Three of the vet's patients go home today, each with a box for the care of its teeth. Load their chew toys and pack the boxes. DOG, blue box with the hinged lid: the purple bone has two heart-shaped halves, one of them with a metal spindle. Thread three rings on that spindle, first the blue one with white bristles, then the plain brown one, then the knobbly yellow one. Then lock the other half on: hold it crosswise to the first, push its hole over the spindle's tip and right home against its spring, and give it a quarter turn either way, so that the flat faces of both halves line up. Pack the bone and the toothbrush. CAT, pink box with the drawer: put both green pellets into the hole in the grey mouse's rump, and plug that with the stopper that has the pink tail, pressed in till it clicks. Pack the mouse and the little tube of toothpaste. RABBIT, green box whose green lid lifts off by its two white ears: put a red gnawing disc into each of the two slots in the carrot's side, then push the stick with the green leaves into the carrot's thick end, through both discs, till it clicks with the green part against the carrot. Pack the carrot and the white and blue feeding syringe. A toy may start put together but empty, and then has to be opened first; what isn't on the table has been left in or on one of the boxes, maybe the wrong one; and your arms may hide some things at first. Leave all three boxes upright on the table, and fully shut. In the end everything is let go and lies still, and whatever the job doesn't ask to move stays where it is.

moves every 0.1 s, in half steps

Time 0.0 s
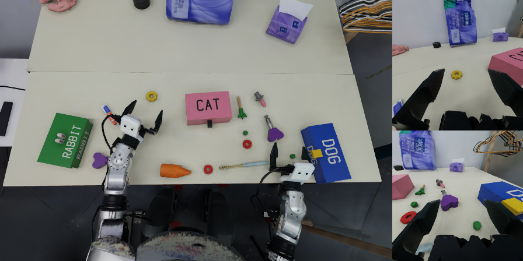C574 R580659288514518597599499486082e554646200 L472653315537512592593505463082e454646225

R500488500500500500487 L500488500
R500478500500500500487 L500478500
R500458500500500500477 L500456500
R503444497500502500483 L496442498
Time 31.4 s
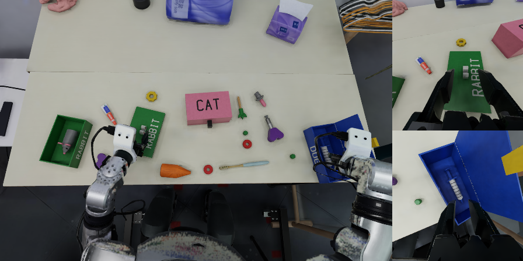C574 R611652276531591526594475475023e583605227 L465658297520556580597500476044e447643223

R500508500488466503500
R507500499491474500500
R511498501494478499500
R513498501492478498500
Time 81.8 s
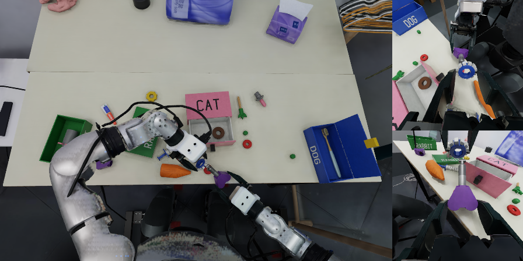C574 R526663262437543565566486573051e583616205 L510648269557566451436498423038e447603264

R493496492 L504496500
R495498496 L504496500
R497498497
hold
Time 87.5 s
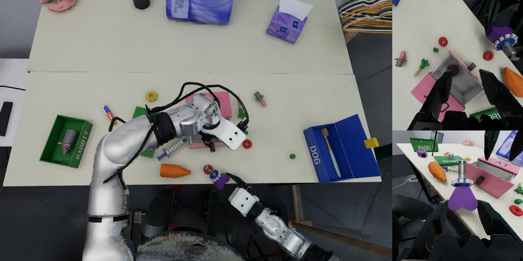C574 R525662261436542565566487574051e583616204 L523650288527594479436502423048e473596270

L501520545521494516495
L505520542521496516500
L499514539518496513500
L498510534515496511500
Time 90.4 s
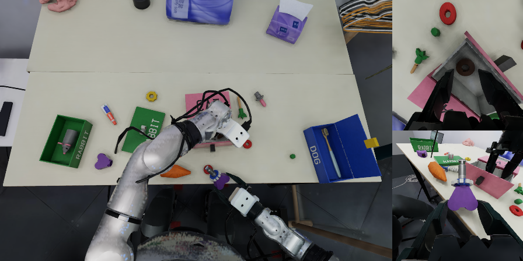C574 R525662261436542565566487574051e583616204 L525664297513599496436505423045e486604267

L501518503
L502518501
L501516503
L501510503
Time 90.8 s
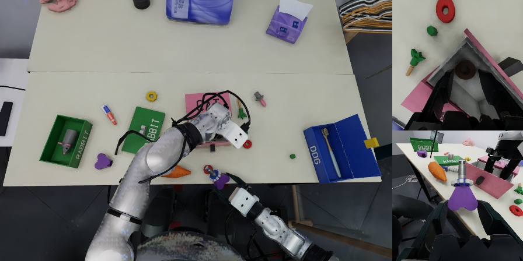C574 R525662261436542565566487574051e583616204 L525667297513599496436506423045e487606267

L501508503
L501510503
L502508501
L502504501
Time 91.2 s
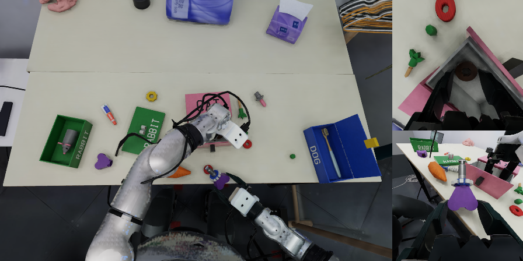C574 R525662261436542565566487574051e583616204 L525669297513599497436506423045e488608266

hold
hold
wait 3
L498502499498500499460
L498502499498500499460
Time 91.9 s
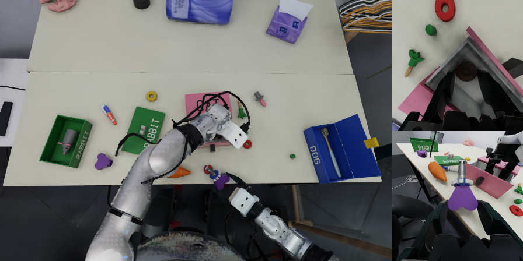C574 R525662261436542565566487574051e583616204 L525669297513599497436506423039e488608266

L500502500498500499461
L500502500498498499462
L498502499500498500462
hold
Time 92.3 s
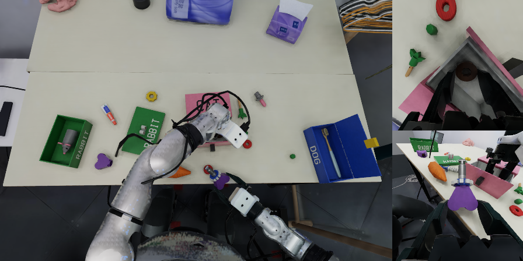C574 R525662261436542565566487574051e583616204 L525669298513599497436506423039e488608266

hold
hold
hold
L499488497
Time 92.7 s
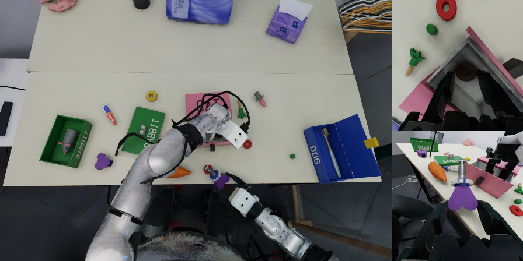C574 R525662261436542565566487574051e583616204 L525669298513599498437507423039e487607267

L499472497
L500448496
L501424498
L497420488492500488490
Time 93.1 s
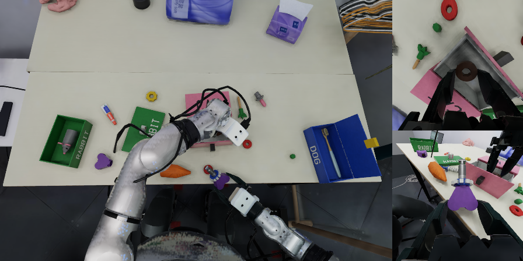C574 R525662261436542565566487574051e583616204 L523661298512599498437506423039e483602268

L492424474483500479490
L486434458474500470490
L487436448470500464490
L486448439470500460490
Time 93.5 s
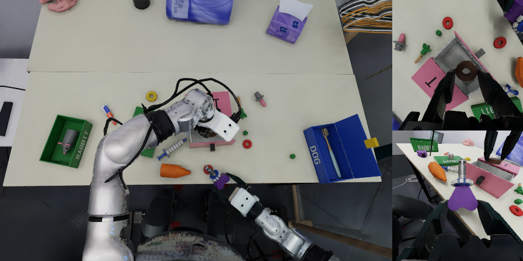C574 R525662261436542565566487574051e583616204 L517651294527595486441504419039e470596270

L489462429470500460490
L491470423471502458490
L492468426471502458490
L492468430473502459490
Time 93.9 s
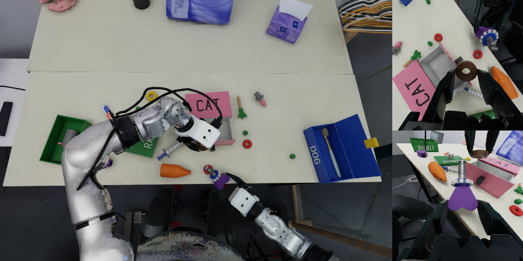C574 R525662261436542565566487574051e583616204 L511649282547583470445501416039e454598268

L496468441477502463490
L498468451482502467490
L505472460487502472490
L508476468491502476490
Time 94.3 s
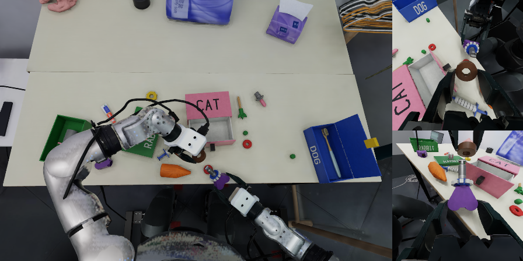C574 R525662261436542565566487574051e583616204 L509648274559572462447499415039e446600264

L510480474494502480490
L507480479495502482490
L508482484496502485490
L512486488498502490490
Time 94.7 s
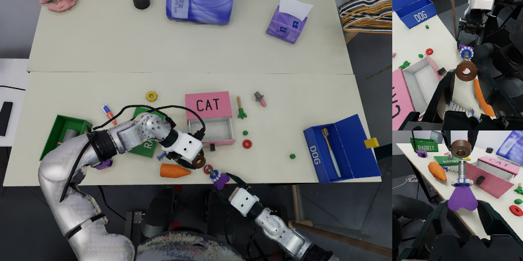C574 R525662261436542565566487574051e583616204 L509647270563566459447499415039e444602262

L518488490500500491490
L519492491501500494490e502514501
L515492491501502494490
L512488499503502495490
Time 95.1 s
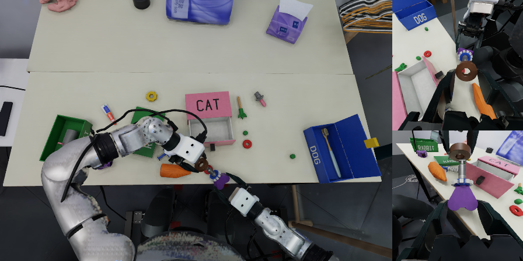C574 R525662261436542565566487574051e583616204 L511648268565564459448498415039e444604262

L507484503504502495490
L505486503
L506486501503502495490
L506486501503502495490
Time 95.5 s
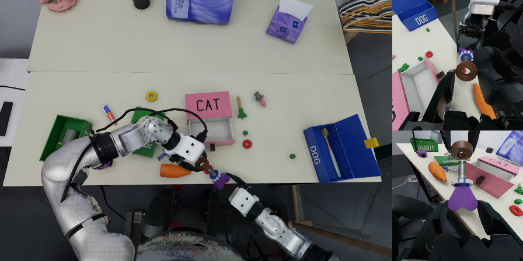C574 R525662261436542565566487574051e583616204 L511647269565564459448499415039e444604262

L506490501
L503494499
hold
hold
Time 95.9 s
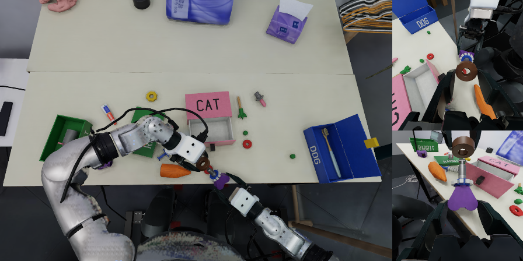C574 R525662261436542565566487574051e583616204 L512646269566563459447500415039e443604262

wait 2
L500502500494502493490
L501506498488502483490
L504508500488502483490
L511508496492502488490
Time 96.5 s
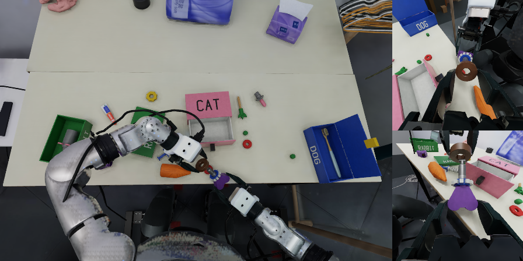C574 R525662261436542565566487574051e583616204 L512648268569557455445500416039e443607261

L516506494497500492490
L515508491
L514510493
L514512489
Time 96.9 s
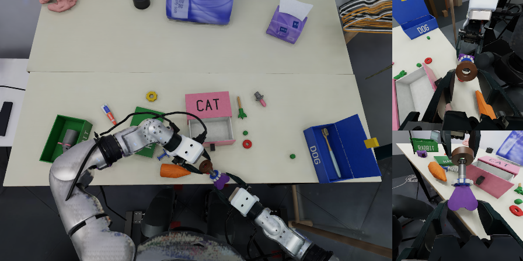C574 R525662261436542565566487574051e583616204 L514649267571554455446501416039e444609261

L511514490
L509514489
L511512490
L511512490
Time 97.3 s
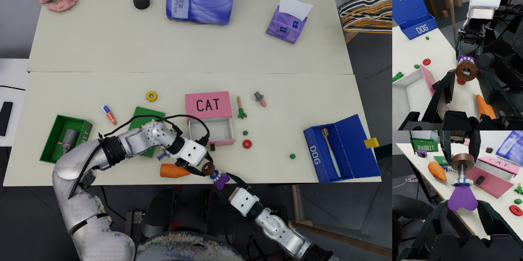C574 R525662261436542565566487574051e583616204 L516651266571554455446500416039e445610262

L506510492
L503506495
L502504496
L502504496
L502504496
L502504496
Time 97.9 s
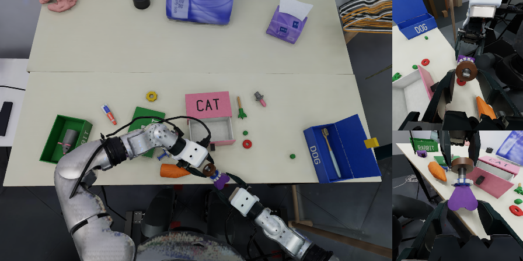C574 R525662261436542565566487574051e583616204 L517651265571554454446500416039e446610262

hold
hold
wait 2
L506506496
L511510494498500499490
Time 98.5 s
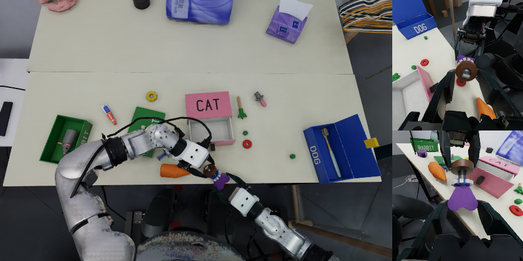C574 R525662261436542565566487574051e583616204 L517652265571554454446500416039e446611262

L515514491
L515516491497500497490
L509510495
L504504500
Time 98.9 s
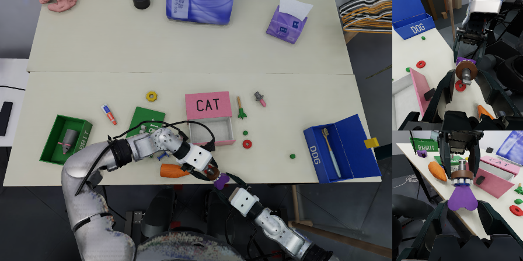C574 R525662261436542564566487574051e583616204 L519654263571552453446499416039e448613262

L501500503501500498514
L499500502500500500511
L499500502500500500509
hold
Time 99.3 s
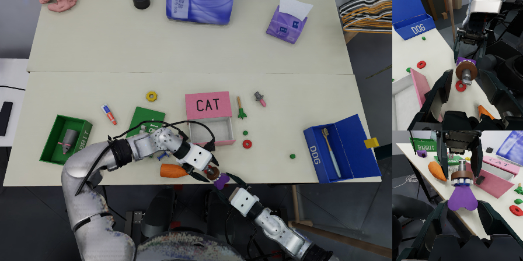C574 R525662261436542565566487574051e583616204 L520654263572552453446500416049e448613262

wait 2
L493494506
L487486509
L476474520
L469462530
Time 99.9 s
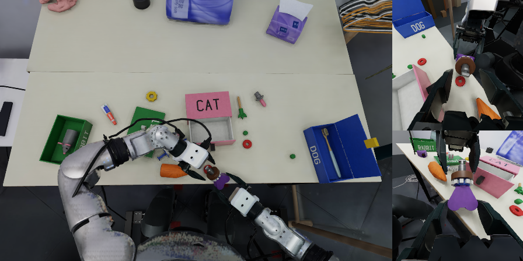C574 R525662261436542565566487574051e583616204 L516653265570554453445499416049e446611262

L465462537501490498500
L465470543501482498500
L464484549500470500500
L466494555497462501500
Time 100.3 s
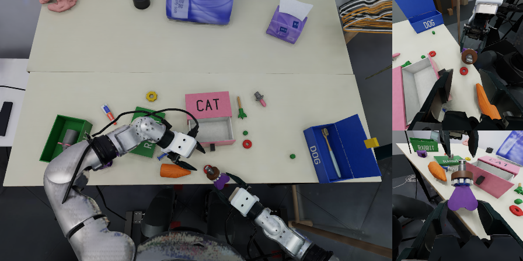C574 R525662261436542565566487574051e583616204 L509650272574555462455499411049e442608260

L464504558497456501500
L463506560497456501500
L463504562499454502500
L462504564498454504500
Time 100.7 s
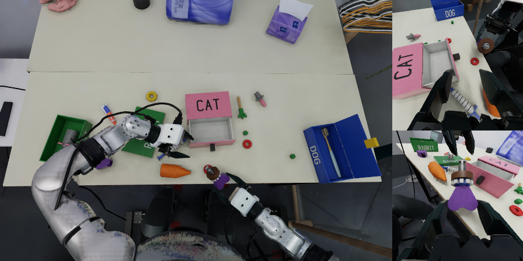C574 R525662261436542565566487574051e583616204 L503652281580556479476497403049e438607257

L460506563497454503500
L458506562497454503500
L456506563498452504500
L456506563498452504500
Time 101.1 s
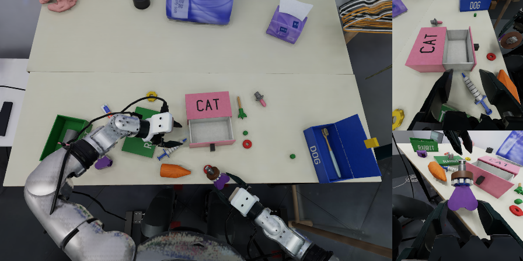C574 R525662261436542565566487574051e583616204 L496654292580559503506496400049e436606254

L457506564499454502500
L456506563498454504500
L453506564498452504500
L451506563498452504500e498510495
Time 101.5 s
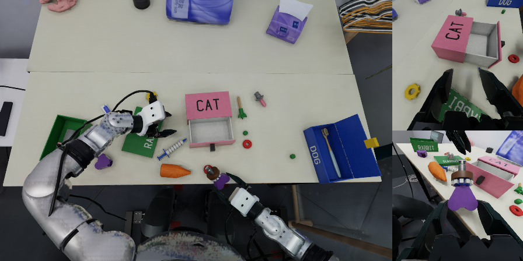C574 R525662261436542565566487574051e583616204 L489656302575562523532496405049e435606254

L450506565498452504500
L450506565500452504500
L452502566500454504500
L454504562499454502500
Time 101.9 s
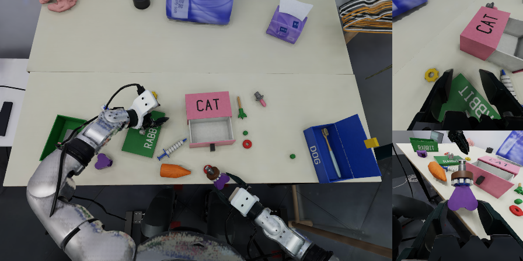C574 R525662261436542565566487574051e583616204 L481658313564565541557496418049e436608254

L454504562498454504500
L455500561501456503500
L467498544501468503500
L470498537502472501500
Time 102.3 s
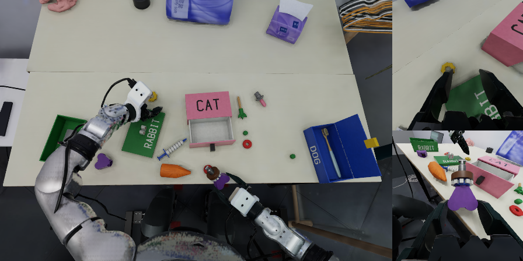C574 R525662261436542565566487574051e583616204 L475660321552567554573498432049e438609256

L475496535502476501500
L476494533502478501500
L478494529502480501500
L482494525500484500500
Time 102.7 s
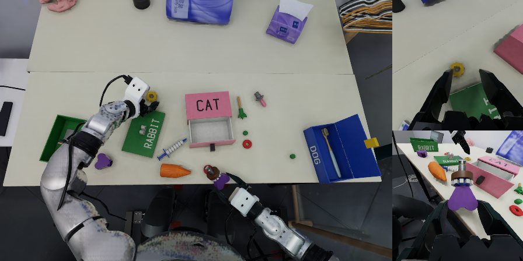C574 R525662261436542565566487574051e583616204 L472661325544567559581499441049e440610257

L488492516500490500500
L488492516502490501500
L489494515503490499500
L486492520503488499500
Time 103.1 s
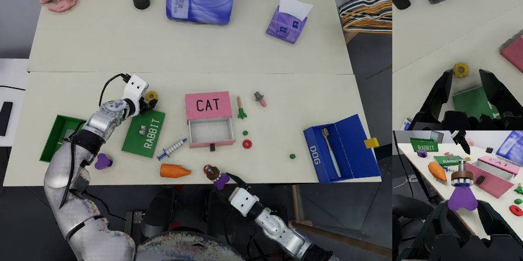C574 R525662261436542565566487574051e583616204 L470662327541568561584499445049e441611258

L486492520503488499500
L491492516502490501500
L493492510502494501500
L497490505
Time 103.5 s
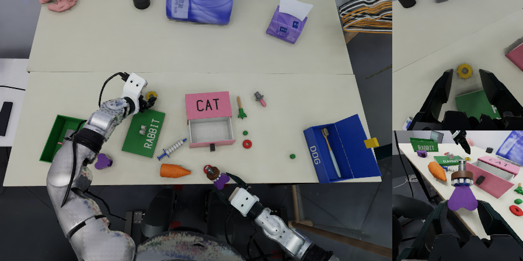C574 R525662261436542565566487574051e583616204 L469662329538568563586500449049e442611259

L499490506
L499490506
L497490505
L498494504
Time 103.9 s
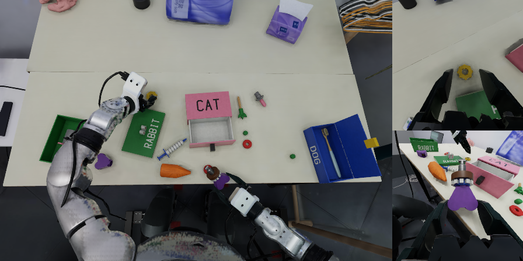C574 R525662261436542565566487574051e583616204 L469661329538568563586500449049e442611259

L499496502
L497496501
hold
hold
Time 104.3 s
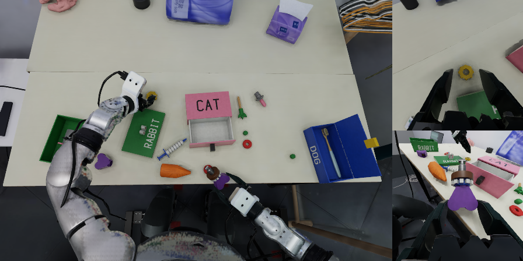C574 R525662261436542565566487574051e583616204 L469661329537568564586500450049e442611259

hold
hold
L502510501
L504518502
L504530506
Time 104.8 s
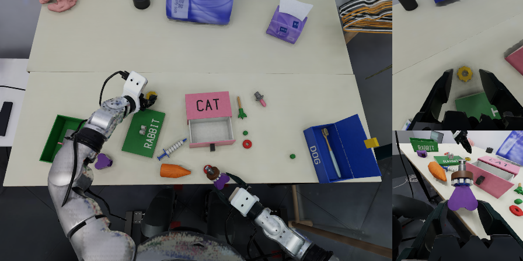C574 R525662261436542565566487574051e583616204 L470661330538567564586499450049e442611259

L501540503
L499540502
L494532499
L494528499
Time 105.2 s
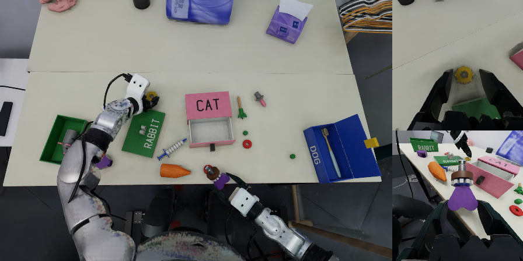C574 R525662261436542565566487574051e583616204 L471666331538566564587498450049e445614260

L496528498
L498528499
L496526498
L495524496
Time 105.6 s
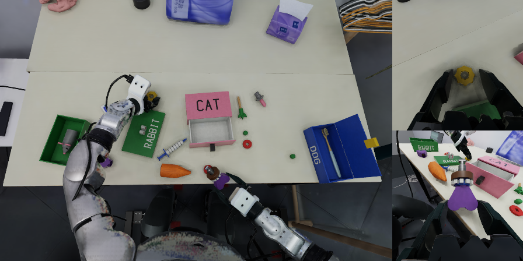C574 R525662261436542565566487574051e583616204 L471668332538566564587498450049e447616261

L495524496
L496520494
L496516494
L496514494497502503495
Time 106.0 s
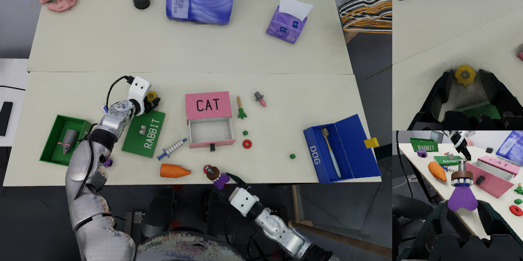C574 R525662261436542565566487574051e583616204 L471670332539566564587498450048e448617261

L496512494497502503495
L496512494
L498510495
L497508497
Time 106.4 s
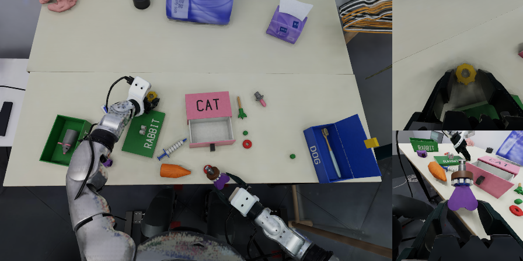C574 R525662261436542565566487574051e583616204 L471670331538567564587498450045e448617261

L499506497
L499506497499500502460
L499506497499500502460
L499504497500500500461
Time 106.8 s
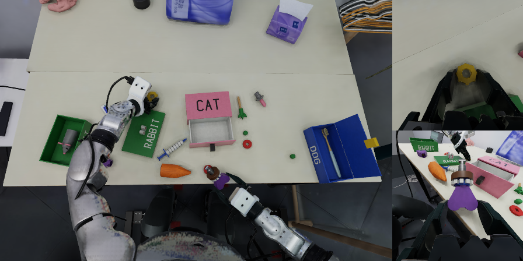C574 R525662261436542565566487574051e583616204 L471670331539567564586498449040e448617261

L499504497500500500461
L499504497500500500461
L497504497
L497504497
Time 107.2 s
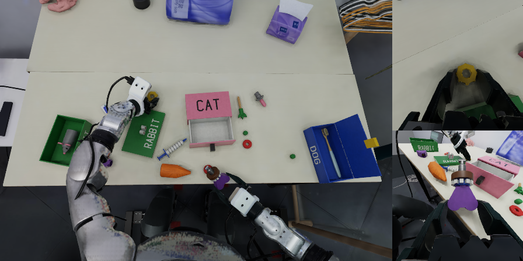C574 R525662261436542565566487574051e583616204 L471670331539566564586499449040e448617261

L497504497
L497504497
L497504497
L497504497
L496504498
L498502499
R489492515502500505490 L498492499
R479482530504502511490 L499482497
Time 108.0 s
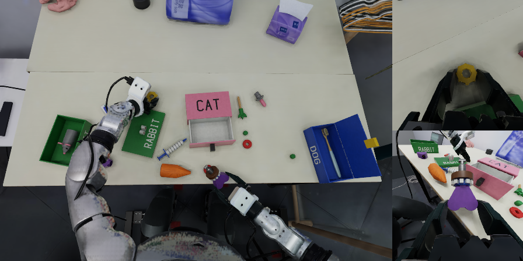C574 R523661262435540565566487574051e583617205 L470670331538567564586499449040e447617261

R469474548504504515490 L500466496
R467472557503506517490 L505454498
R466470559504504520490 L514444504504502495490
R468470560504504520490 L525428507505506489490
